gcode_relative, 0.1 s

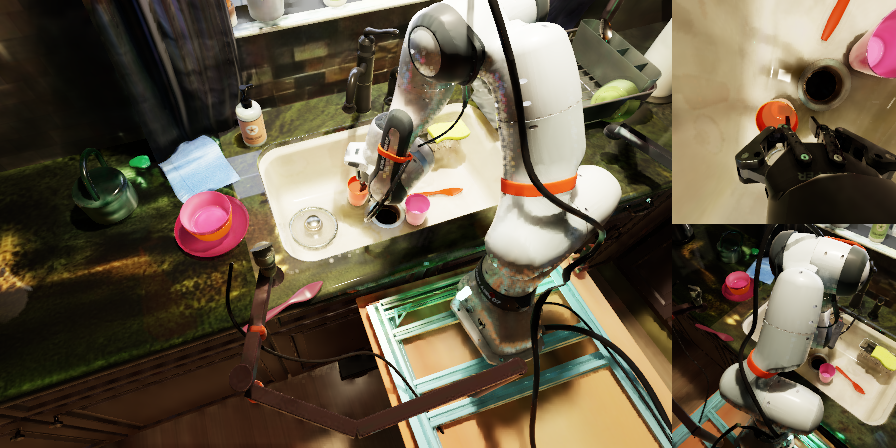R 433 157 -141, 15 5 -99, -95 -27 -16, 39. Camera -244 431 825, 52 -13 -84, -25 -97 0

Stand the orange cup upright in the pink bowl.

G91 G1 X0.0 Y0.0 Z0.0 A0.0 B0.0 C0.0 S38.9
